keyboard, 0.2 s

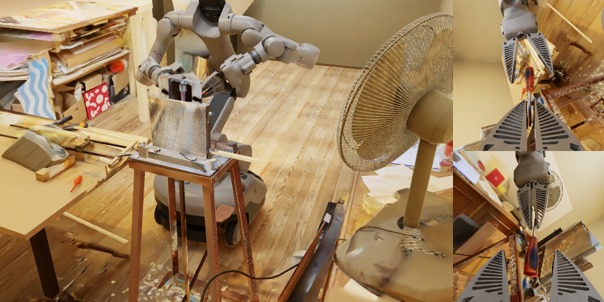R -171 606 1662, 55 15 -82, -43 -79 -44, 93. L -98 574 1621, -83 51 -21, 47 85 21, 13. Base. Camera 825, 0 46 89, 100 0 0

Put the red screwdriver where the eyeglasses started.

R> a1 r1 z2 L> x10
